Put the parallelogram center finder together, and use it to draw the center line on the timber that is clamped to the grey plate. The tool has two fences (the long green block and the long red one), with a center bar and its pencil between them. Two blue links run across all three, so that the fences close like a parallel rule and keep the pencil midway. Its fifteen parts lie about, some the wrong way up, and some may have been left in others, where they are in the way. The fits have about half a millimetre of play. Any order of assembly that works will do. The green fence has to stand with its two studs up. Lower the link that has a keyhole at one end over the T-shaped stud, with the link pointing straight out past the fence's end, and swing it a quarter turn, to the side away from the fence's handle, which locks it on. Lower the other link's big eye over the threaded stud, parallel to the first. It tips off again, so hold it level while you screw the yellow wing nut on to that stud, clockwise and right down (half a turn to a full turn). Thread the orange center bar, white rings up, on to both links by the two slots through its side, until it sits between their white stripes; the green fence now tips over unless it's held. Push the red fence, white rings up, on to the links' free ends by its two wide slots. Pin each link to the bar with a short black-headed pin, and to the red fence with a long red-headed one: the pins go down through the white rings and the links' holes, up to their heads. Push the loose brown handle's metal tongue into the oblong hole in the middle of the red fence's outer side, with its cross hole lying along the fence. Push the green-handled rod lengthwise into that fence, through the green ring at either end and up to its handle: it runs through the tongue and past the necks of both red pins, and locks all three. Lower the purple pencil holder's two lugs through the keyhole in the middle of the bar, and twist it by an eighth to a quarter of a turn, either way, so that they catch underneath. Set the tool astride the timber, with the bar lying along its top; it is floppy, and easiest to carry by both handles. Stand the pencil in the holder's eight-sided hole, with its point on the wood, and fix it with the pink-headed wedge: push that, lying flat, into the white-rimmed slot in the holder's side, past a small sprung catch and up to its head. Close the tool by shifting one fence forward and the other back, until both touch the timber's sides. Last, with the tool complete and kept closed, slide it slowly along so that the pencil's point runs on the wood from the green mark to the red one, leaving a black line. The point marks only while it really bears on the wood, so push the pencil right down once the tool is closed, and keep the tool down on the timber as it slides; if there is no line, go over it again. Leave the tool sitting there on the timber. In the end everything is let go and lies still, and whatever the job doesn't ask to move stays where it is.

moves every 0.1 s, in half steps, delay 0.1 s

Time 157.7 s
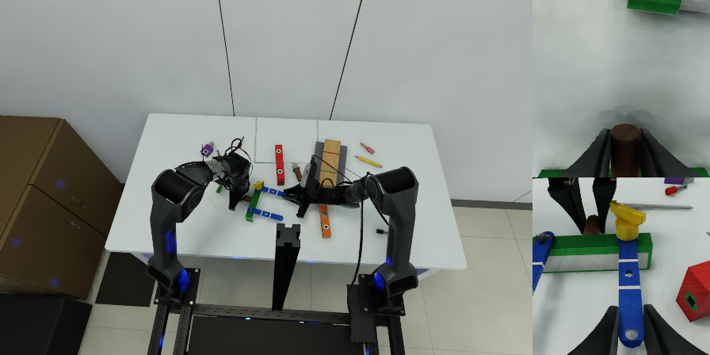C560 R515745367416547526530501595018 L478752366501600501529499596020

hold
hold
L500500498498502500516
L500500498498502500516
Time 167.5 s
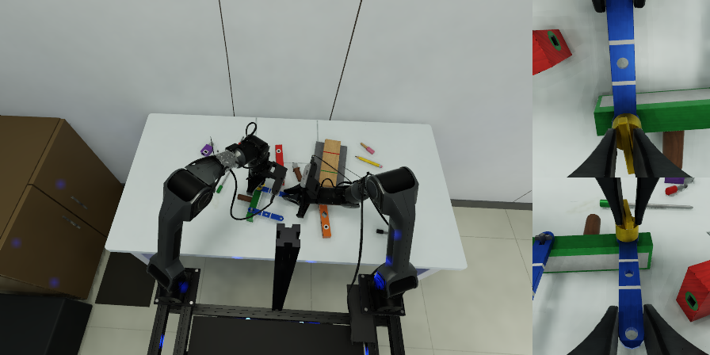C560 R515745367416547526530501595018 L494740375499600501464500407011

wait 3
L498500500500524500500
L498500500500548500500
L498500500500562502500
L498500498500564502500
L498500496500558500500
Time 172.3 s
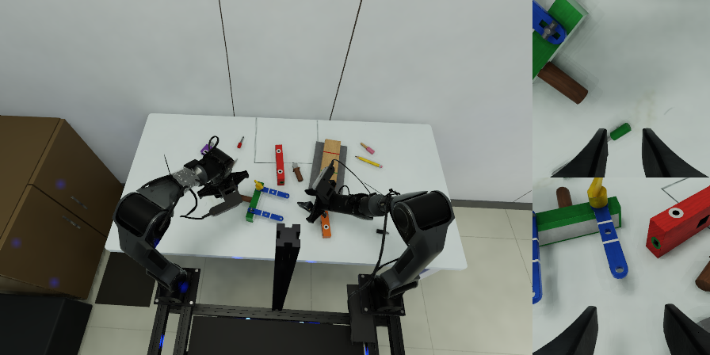C560 R531739360437565542555500583048 L465729359491599511411497454024

R541504478483536481500 L459460470524502507500
R545506476479540483500 L477468483520502505500
R545508474477542483500 L488480495514500503500
R543508474475540485500 L494490504508500502500
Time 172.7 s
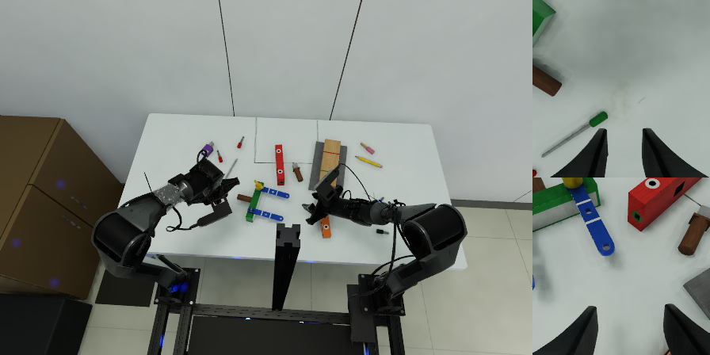C560 R536739357451574547570500572048 L459724354488597520410498456024

R543508472475540485500 L496494508508500500500
R541506474475542487500 L496494508506500500500
R537504478477540487500 L498494508506500500500
R533500482479542487500 L500494508506500500500
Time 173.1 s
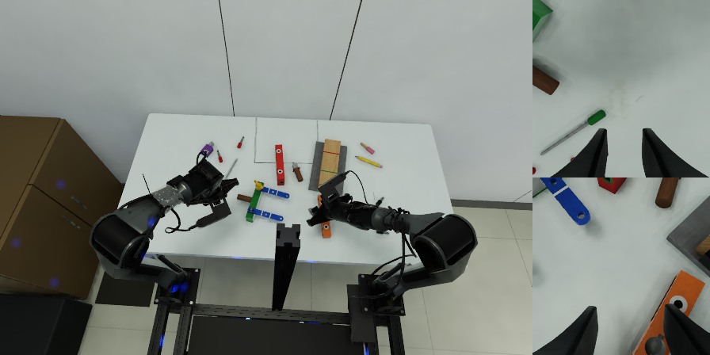C560 R542740352468583545584503555048 L458724354488597521410498456024

R531498484481540489500 L500496508
R523496489488530491500 L502498506
R522496491488526491500
R518496491486528493500
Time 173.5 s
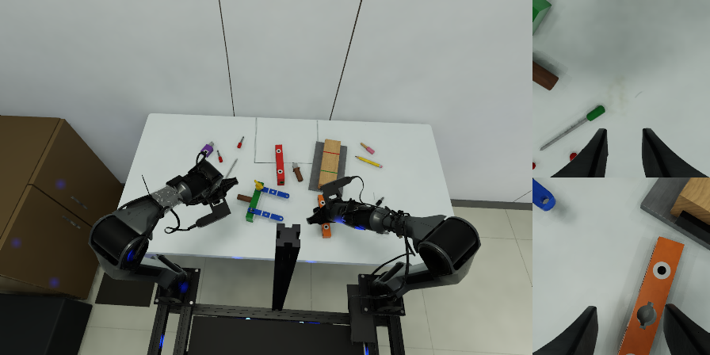C560 R546741349481589542593502537048 L458723354487597522410498456024

R516496493486526493500
R517498489482530493500
R517500487478534491500
R517504487474538491500
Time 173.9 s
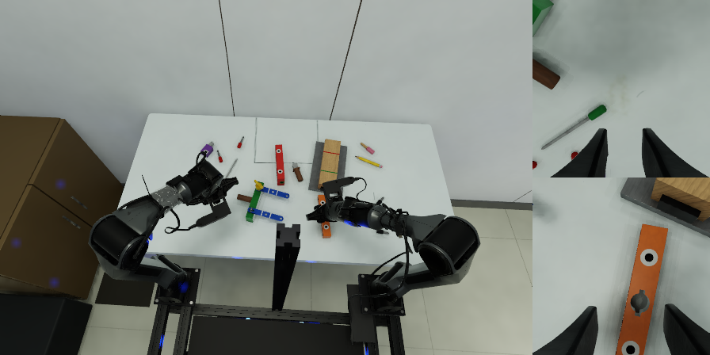C560 R548740348489592537597502523048 L458723354488597522410499456024

R517504489472540491500
R514504491480528493500
R510502492488514497500
R510502496494506496500
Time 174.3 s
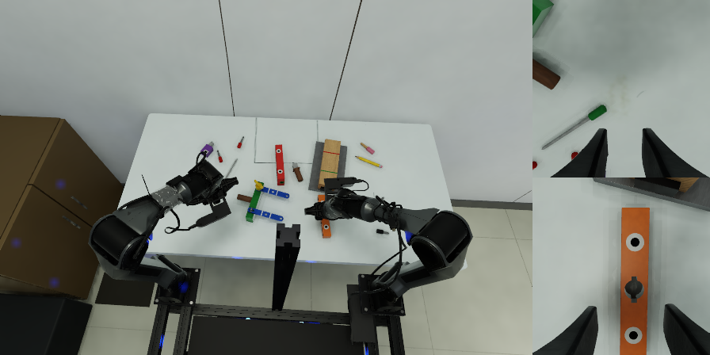C560 R549740347497596526600502506048 L458723354488597522410499456024

R508502498496504496500
R506500498
R506500500
R506500500
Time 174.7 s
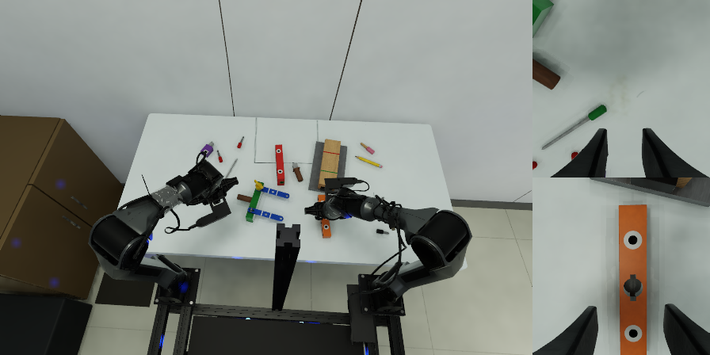C560 R549740347498597525600501504048 L458723354488597522410499456024

R504502498
hold
hold
hold
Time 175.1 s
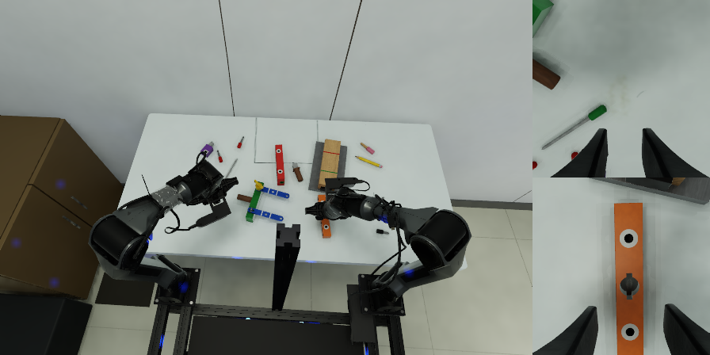C560 R550740347499597524600500503048 L458723354488597522410499456024

hold
R500520506
R501536512
R500532510
R500532510
R502532508
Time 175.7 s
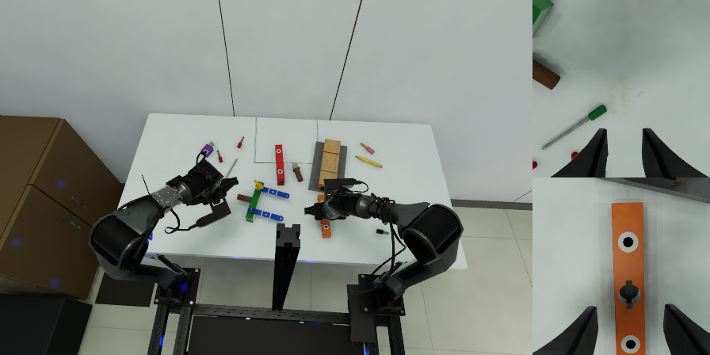C560 R550744348500597524600500502048 L458723354488597522410499456024

R502530508502500502500
R502526506
R502524504
R502522502
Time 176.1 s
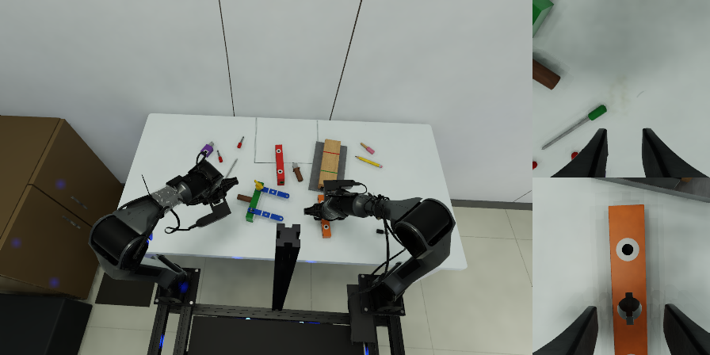C560 R550749349499597524600500501048 L458723354488597522410499456024

R502520502
R502520502
R502518502
R502516502
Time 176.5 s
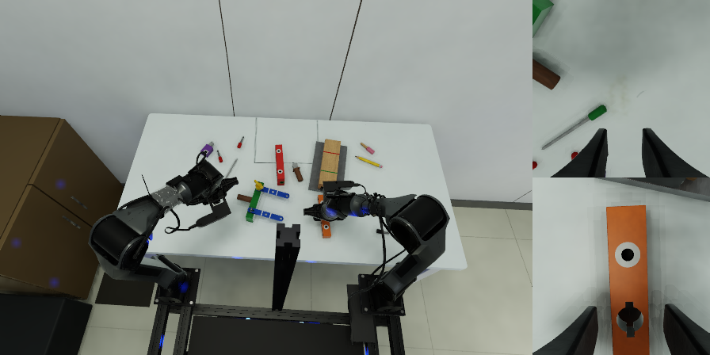C560 R550752350499597524600501501048 L458723354488597522410499456024

R502512500
R502508498
R502504496
R502504496
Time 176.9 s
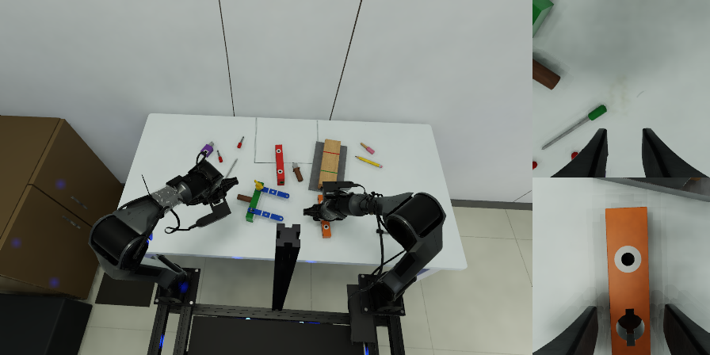C560 R550753351499597524600501501048 L458723354488597522410499456024

R502504496
R502502496500498500490
R500502498500498500490
R500500500500498500495
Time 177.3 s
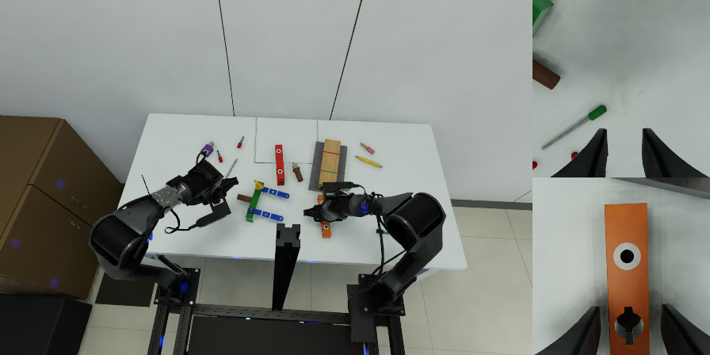C560 R550753350499597524600501502042 L458723354488597522410499456024

hold
hold
hold
R500500500500500500461
R500500500500500500461
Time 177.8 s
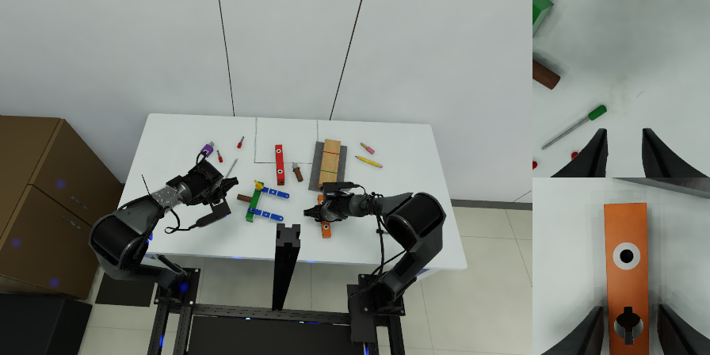C560 R551753350499597524600501502032 L458723354488597522410499456024

R500500500500500500476
R500500500500500500475
R500500500500500500475
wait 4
R498478498 L496498502500484494517
R498456498 L492498504500470490517
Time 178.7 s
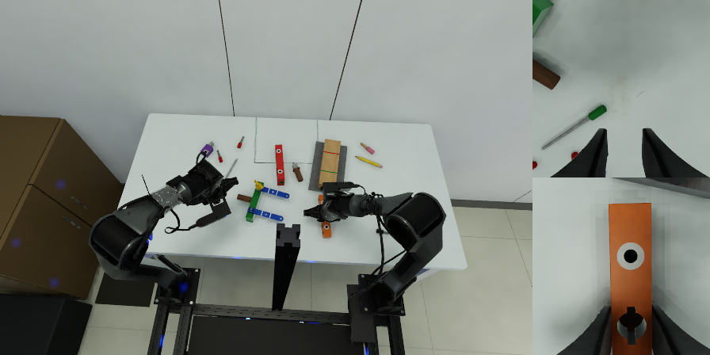C560 R550753350499597525600501503026 L458723354488597522411499455028

R480440499502508500490 L490498506499458486509
R464434502502520502490 L490496508499454484500
R438458503504528504490 L494496508499454484500
R422482504504532506490 L496496510499458484500
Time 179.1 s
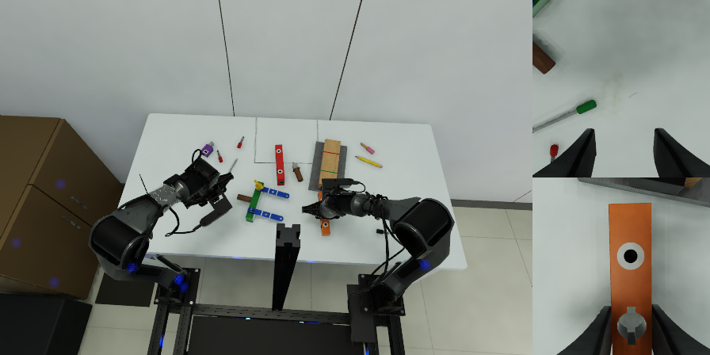C560 R548746350501597525600500498026 L455723355488597520421503438041

R424498502504530506490 L500494510499466486500
R424508506504528502490 L501494512499464486500
R422510510504526500490 L501496514499460484500
R444506509502520500490 L501498512499468488500
